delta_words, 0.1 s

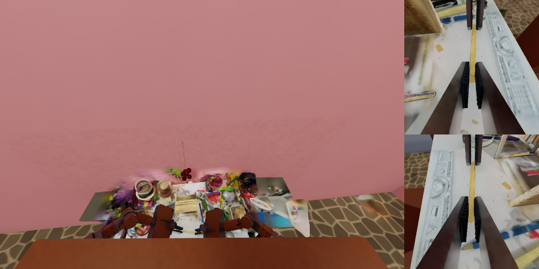R -15 854 202, -71 70 4, 5 -1 100, 7. L -112 854 211, 71 70 -3, -4 1 -100, 7. Base. Camera 871, 0 66 75, 100 -1 0

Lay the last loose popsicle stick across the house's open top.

R close 4 L right 0 close 5 B500500500
